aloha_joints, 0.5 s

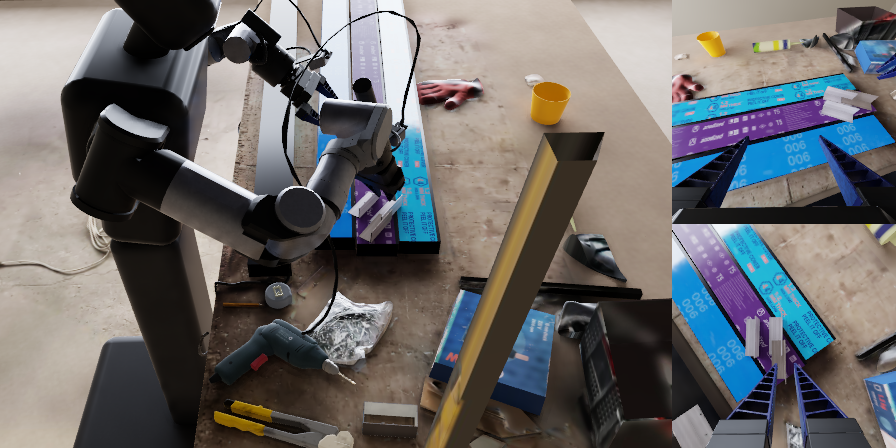R joints -73 -31 51 -92 -61 79 -75, 441 43 150, 27 37 -89, 81 -58 1, 25. L joints 26 36 27 -142 57 58 97, 340 321 175, 78 -22 -58, -26 -96 1, 103. Camera 301 -974 1044, 2 72 -69, 100 -3 0
[0.450, 0.634, 0.470, -2.471, 0.994, 1.016, 1.698, 1.00, -1.267, -0.533, 0.892, -1.611, -1.063, 1.378, -1.308, 0.25]

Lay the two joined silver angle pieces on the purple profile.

[0.450, 0.634, 0.470, -2.471, 0.994, 1.016, 1.698, 1.00, -1.268, -0.540, 0.884, -1.624, -1.075, 1.382, -1.306, 0.25]
